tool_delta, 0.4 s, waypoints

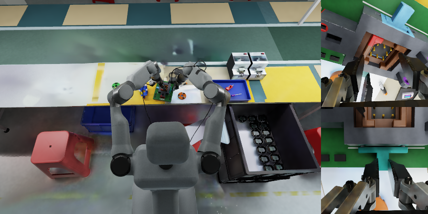R 99 1218 817, -31 95 7, 20 0 98, 16. L 28 1194 830, 36 92 13, -32 -1 95, 47. Camera 1257, 0 88 47, 100 0 0

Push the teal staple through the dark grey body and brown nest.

R511500502500501500484 L502498504500500500499
